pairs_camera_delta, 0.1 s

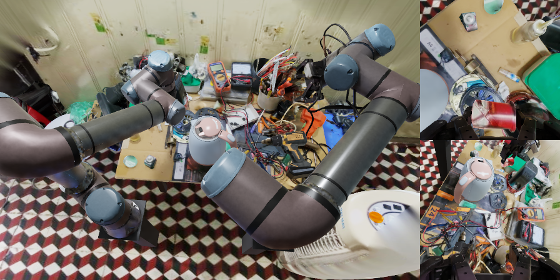R 303 -176 879, -36 22 91, -21 -97 15, 63. L -173 -142 1099, -2 39 92, -73 -64 25, 67. Camera 1069, 2 -49 -87

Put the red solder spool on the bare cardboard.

R: position x=+0 y=+0 z=+0 grip=+1 | L: position x=-77 y=+84 z=+46 rotation rx=+0.3 ry=+6.4 rz=+11.7 grip=-40
